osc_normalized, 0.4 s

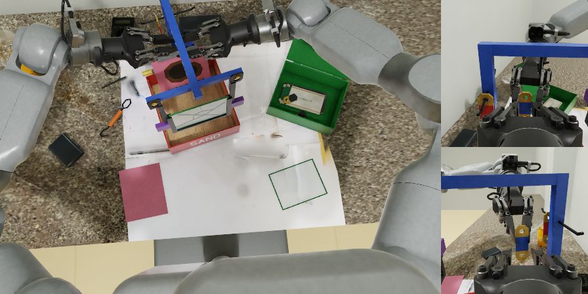R 574 65 256, -8 97 -24, 100 8 0, 36. L 573 74 278, 21 -91 -35, -97 -24 5, 22. Camera 129 1 1044, 24 -2 -97, -7 -100 0

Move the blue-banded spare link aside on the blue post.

[-0.005, 0.024, -0.006, 0.000, 0.000, 0.000, 0.19, 0.000, 0.000, 0.000, 0.000, 0.000, 0.000, 0.65]
